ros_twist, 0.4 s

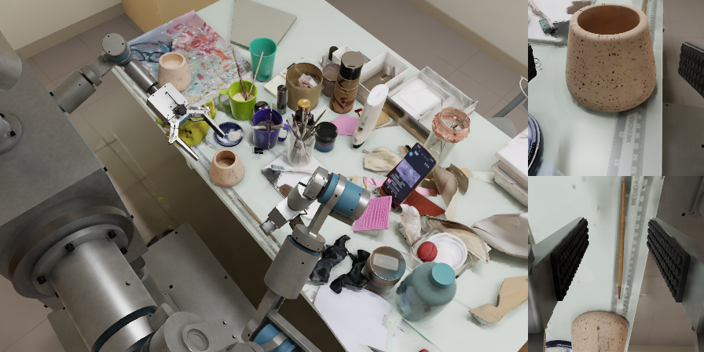R 378 -141 65, -1 30 -95, -100 -4 0, 43. L 388 141 72, 18 -89 -41, -98 -19 -1, 93. Camera 54 -508 1086, 33 41 -85, 78 -62 0

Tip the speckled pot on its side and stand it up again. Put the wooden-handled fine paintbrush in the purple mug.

right_twist: {linear: {x: 0.001, y: 0.008, z: -0.005}, angular: {x: 0.01, y: 0.00, z: -0.01}}
right_gripper: {position: 0.037}
left_twist: {linear: {x: 0.000, y: -0.009, z: -0.003}, angular: {x: 0.00, y: 0.00, z: 0.00}}
left_gripper: {position: 0.093}
